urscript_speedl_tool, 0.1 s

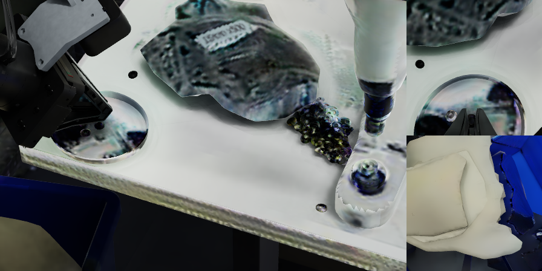R 373 432 160, 32 88 34, 74 0 -68, 98. L -115 716 747, 62 70 35, 46 4 -89, 8. Camera 751, -2 71 70, 100 3 0

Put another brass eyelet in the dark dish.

speedl(in_tool([0.000, 0.000, 0.000, 0.00, 0.00, 0.00]), a=5) # right
rq_move(0) # right
speedl(in_tool([0.002, -0.002, 0.002, 0.01, 0.02, 0.02]), a=5) # left
rq_move(245) # left
